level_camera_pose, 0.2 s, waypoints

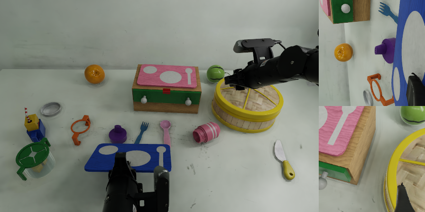R 229 348 491, -16 69 70, 98 1 22, 29. L -75 428 259, -9 44 89, 0 90 -44, 6. Camera 520, 1 67 74, 100 -1 0
R557587373484569570598501522029 L481607315491544589500590456006

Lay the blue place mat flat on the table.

R557587373484569570598500522030 L480616314490543590501590457000
